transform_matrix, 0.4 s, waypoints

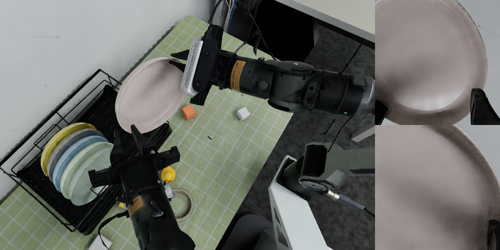R 363 -265 393, 93 2 -38, 24 -81 54, 5. L 352 -92 371, 81 -52 -27, 57 79 20, 22. Camera 179 -13 773, 21 -35 -91, -84 -55 2
right matrix: 0.291 0.240 0.926 0.363 0.589 -0.808 0.025 -0.265 0.754 0.538 -0.377 0.393; gripper: 0.005
left matrix: -0.109 0.575 0.811 0.352 0.313 0.794 -0.521 -0.092 -0.943 0.197 -0.267 0.371; gripper: 0.022

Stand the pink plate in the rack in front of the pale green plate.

right matrix: 0.293 0.239 0.926 0.363 0.589 -0.808 0.022 -0.265 0.753 0.538 -0.378 0.393; gripper: 0.000
left matrix: -0.107 0.569 0.815 0.391 0.314 0.797 -0.515 -0.115 -0.943 0.201 -0.264 0.359; gripper: 0.023
